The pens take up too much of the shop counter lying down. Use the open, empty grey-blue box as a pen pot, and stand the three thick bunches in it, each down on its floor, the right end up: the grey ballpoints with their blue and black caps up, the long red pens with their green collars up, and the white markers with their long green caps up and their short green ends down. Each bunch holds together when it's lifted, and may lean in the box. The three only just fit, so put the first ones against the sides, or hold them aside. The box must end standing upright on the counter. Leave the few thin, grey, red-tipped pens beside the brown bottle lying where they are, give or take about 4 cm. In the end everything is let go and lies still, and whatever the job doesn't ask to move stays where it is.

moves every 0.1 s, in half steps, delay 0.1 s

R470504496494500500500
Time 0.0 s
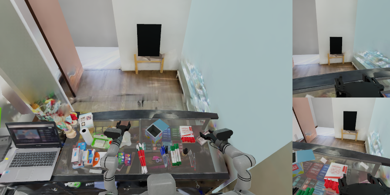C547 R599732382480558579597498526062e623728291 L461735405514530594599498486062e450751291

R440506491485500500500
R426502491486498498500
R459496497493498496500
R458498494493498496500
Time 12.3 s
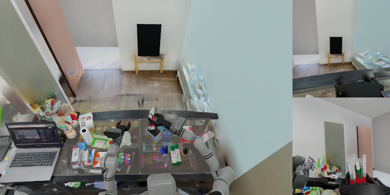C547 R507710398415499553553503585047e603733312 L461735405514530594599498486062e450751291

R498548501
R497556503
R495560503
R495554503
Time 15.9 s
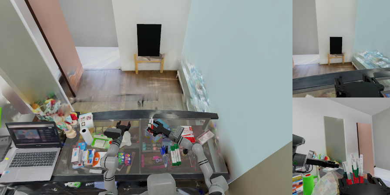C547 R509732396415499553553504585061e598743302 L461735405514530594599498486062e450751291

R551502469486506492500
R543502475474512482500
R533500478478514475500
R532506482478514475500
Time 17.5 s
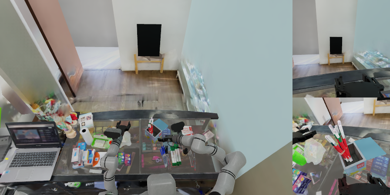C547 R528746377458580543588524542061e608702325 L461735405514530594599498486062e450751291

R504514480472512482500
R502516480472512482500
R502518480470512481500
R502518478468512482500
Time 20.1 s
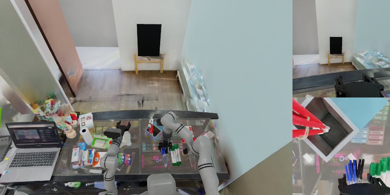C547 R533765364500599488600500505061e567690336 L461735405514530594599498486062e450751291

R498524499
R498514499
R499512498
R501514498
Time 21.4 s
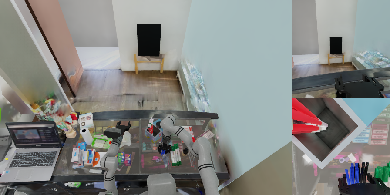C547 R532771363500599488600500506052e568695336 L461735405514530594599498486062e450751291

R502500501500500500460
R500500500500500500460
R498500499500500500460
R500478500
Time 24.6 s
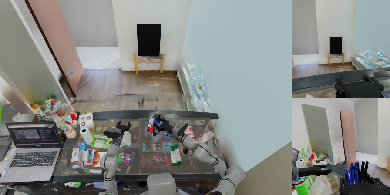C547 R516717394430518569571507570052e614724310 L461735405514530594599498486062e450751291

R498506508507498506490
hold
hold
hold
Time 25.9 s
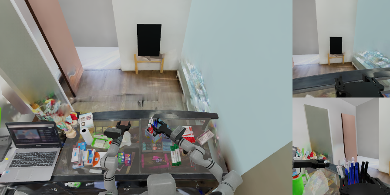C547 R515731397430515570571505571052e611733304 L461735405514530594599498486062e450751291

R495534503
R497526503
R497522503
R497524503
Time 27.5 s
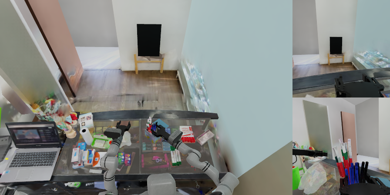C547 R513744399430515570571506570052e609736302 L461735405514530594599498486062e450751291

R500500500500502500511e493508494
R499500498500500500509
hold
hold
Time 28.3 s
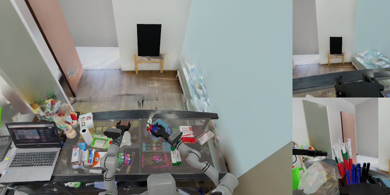C547 R514743397430515570571506570062e610736300 L461735405514530594599498486062e450751291

R544494463
R552494455
R546494461486506492500
R539496472473512486500
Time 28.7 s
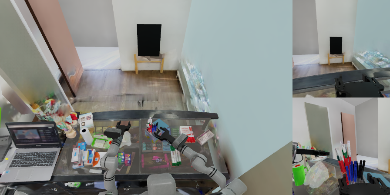C547 R521742390431517570572507569062e616735295 L461735405514530594599498486062e450751291

R527492472469512485500
R524498476467510484500
R522494481471510484500
R521498483472510482500
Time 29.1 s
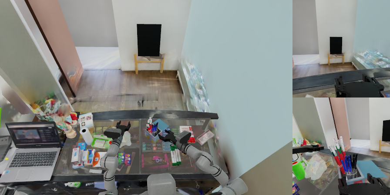C547 R529741385442543569580517558062e615731301 L461735405514530594599498486062e450751291

R519500483470510481500
R520498487470510481500
R520500489472510482500
R522502490471510484500e474438561
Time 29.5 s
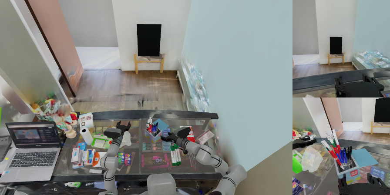C547 R533742381453564561586519546062e613718315 L461735405514530594599498486062e450751291

R522504490469510485500
R522506490469512485500
R520506487469512483500
R520508487469512483500
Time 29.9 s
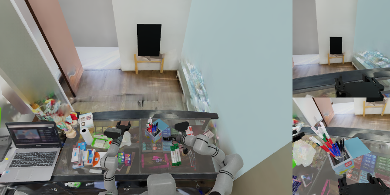C547 R537744379464580549591519536062e608708324 L461735405514530594599498486062e450751291

R520510487469512485500
R521514485467512484500
R521516485467512484500
R519516485468512487500
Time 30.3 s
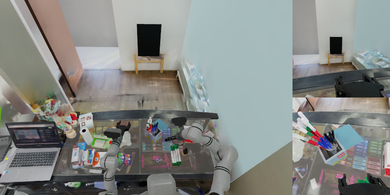C547 R542748376478593531596515523062e600699330 L461735405514530594599498486062e450751291

R519518483468512487500
R519522483467512484500
R517522484468512487500
R513518485474510488500
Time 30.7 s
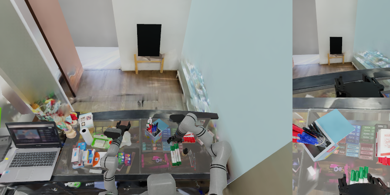C547 R547752372490599509599509511062e591694334 L461735405514530594599498486062e450751291

R510516486480508490500
R507512491485506494500
R506512493487504494500e476480504
R506510493487504494500e476480504
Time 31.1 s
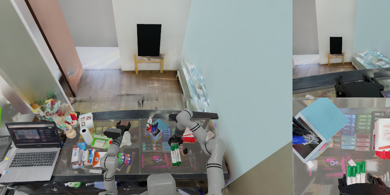C547 R550756369497600494600503505062e583691336 L461735405514530594599498486062e450751291

R503506497488506497500
R505510495489506495500
R505510495491504495500
R501504498
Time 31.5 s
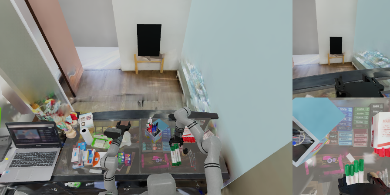C547 R551758369500599487600501501062e579688336 L461735405514530594599498486062e450751291

hold
hold
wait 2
R501520496
R500538494
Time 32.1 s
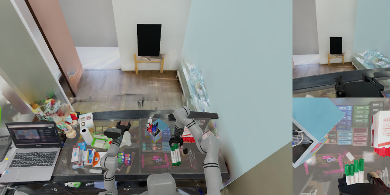C547 R551759368500599487600500501062e578689336 L461735405514530594599498486062e450751291

R502532494
R501526498
R500528500
R501528498
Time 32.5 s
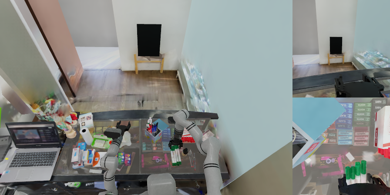C547 R551765368500599486600500501062e579693336 L461735405514530594599498486062e450751291

R501522498
R501514498
R501512498
R500514500
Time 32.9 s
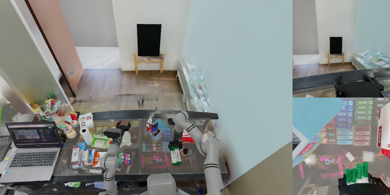C547 R551768367500599486600500501062e580695336 L461735405514530594599498486062e450751291

R500516500
R499516498
R499514498
R500508500
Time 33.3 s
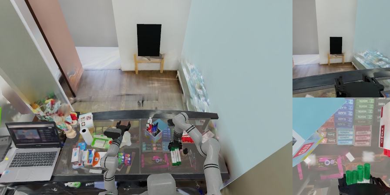C547 R551771367500599486600500501062e580697336 L461735405514530594599498486062e450751291

hold
hold
hold
R500500500500500500460
R500500500500500500460
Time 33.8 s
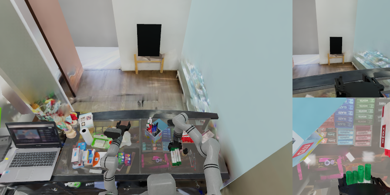C547 R551771367500599486600500501049e580697336 L461735405514530594599498486062e450751291

R500500500500500500460
R500500500500500500460
R500500500500500500460
R500500500500500500460
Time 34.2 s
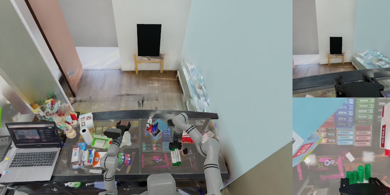C547 R551771367500599486600500501047e580697336 L461735405514530594599498486062e450751291

R500478500
R500456500
R487434509515494506490
R477426514530488513490
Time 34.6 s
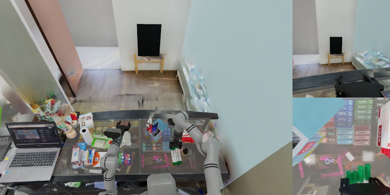C547 R550764368499599490600502502047e583694336 L461735405514530594599498486062e450751291

R475420516533486516490
R478416519533486516490
R475414522535486516490
R474414524535488516490
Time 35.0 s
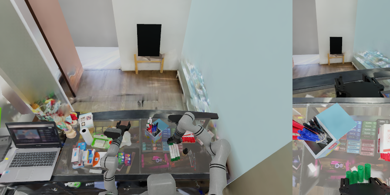C547 R544750371488599510599510512047e591691334 L461735405514530594599498486062e450751291

R474420524534488514490
R474424524534488514490
R475432522533488516490
R479440523533488516490
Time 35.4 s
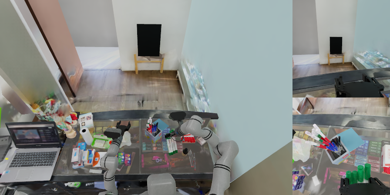C547 R538734375476592531595517525047e598688332 L461735405514530594599498486062e450751291

R481450524534488514490
R481456524534488514490
R481462522533488516490
R483468522533488516490
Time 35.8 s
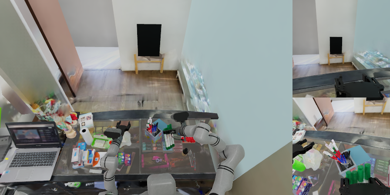C547 R533722381460576551590520540047e606692328 L461735405514530594599498486062e450751291

R484476520533488516490
R482480520533488516490
R481486517531488515490
R479488517531488517490
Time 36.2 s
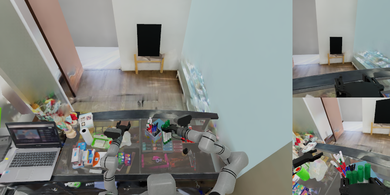C547 R529718385448557563583517552047e612703322 L461735405514530594599498486062e450751291

R478490519532488518490
R478492519531488517490
R485500508516494511490
R488500507514496510490
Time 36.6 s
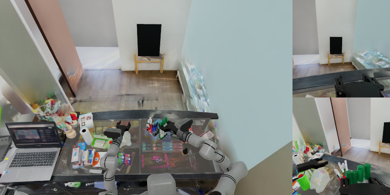C547 R525716389439539569578514561047e614718315 L461735405514530594599498486062e450751291

R483494510522492510490
R485500508518492511490
R493502504508496509490
R495502505509498507490
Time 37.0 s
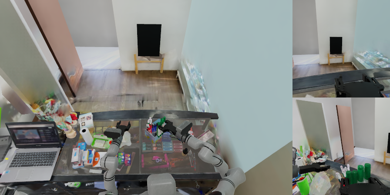C547 R522716391433527569574511567047e613726309 L461735405514530594599498486062e450751291

R491502508514496508490
R491506510514494510490
R493506509514494510490
R495502505509498507490
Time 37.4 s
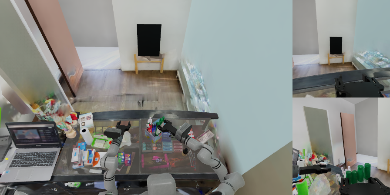C547 R520717392429516569570506571047e613731305 L461735405514530594599498486062e450751291

hold
R498496499
R498496499
hold
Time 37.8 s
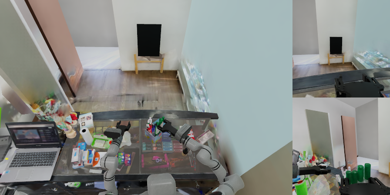C547 R520717393429515569571507571047e612733303 L461735405514530594599498486062e450751291

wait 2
R492504506
R485512515501502502490
R487518515
R491518510
R496518507
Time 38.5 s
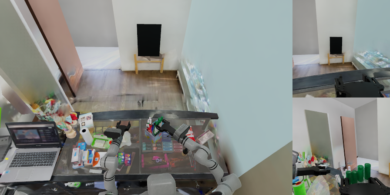C547 R518719395430513570571507570047e610735303 L461735405514530594599498486062e450751291

R499520504
R502526501
R502532501
R504542501
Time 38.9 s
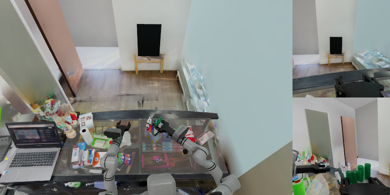C547 R517724395430513570571506570047e609737301 L461735405514530594599498486062e450751291

R506548500
R506552500
R506550500
R504534499
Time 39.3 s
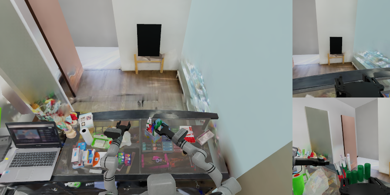C547 R518733395429513570571506570047e610738298 L461735405514530594599498486062e450751291

R504528501
R504526501
R506528500
R506518502
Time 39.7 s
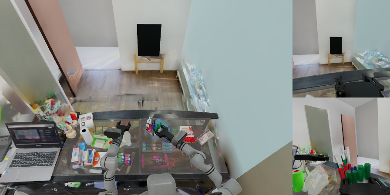C547 R518737394429513570571507570047e610739296 L461735405514530594599498486062e450751291

R504518501
R504518501
R504520501
R505514504e497504495
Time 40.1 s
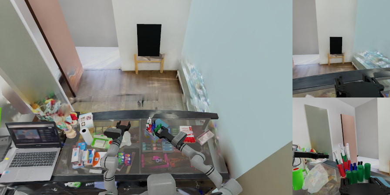C547 R518741394430513570571507570047e611739295 L461735405514530594599498486062e450751291

R504512501
R502514501
R502512501
R504506501
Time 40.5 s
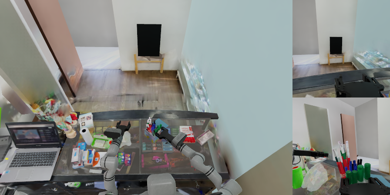C547 R518742394430513570571507570047e611739295 L461735405514530594599498486062e450751291

R504502501
R504504501
R502504501
R502504501
R502504501
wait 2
R502502501498502499516
R502502501500502500516
